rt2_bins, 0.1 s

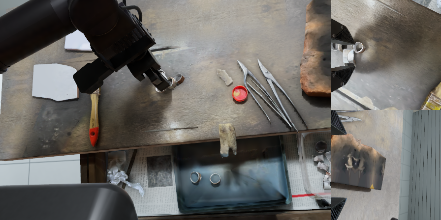R 365 -339 145, 76 22 -61, 25 -97 -3, 103. L 407 98 31, 0 0 -100, 82 57 0, 40. Camera 142 -202 869, 20 31 -93, 6 -95 -30

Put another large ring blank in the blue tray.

0 128 128 128 128 128 128 0 129 128 128 128 128 128 161
